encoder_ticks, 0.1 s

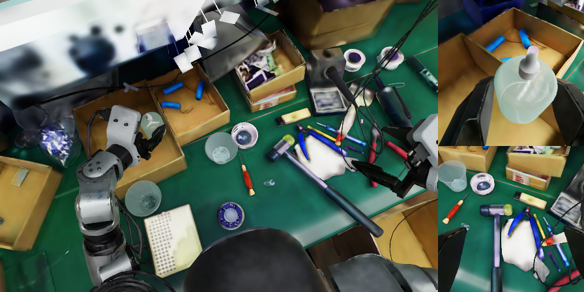R joints 24 -64 -96 -36 59 85 63, 174 -278 207, 75 31 -59, 39 -92 0, 82. L joints -60 32 -2 -9 -19 74 -37, 393 72 121, 63 -62 -46, -69 -72 2, 45. Camera 107 27 651, 34 -12 -93, -34 -94 0
2318,1316,957,1635,2716,3013,2769,82,1368,2414,2027,1950,1830,2888,1627,45

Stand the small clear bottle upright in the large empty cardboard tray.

2318,1316,957,1635,2716,3013,2769,82,1338,2364,2033,2056,1881,2839,1704,38
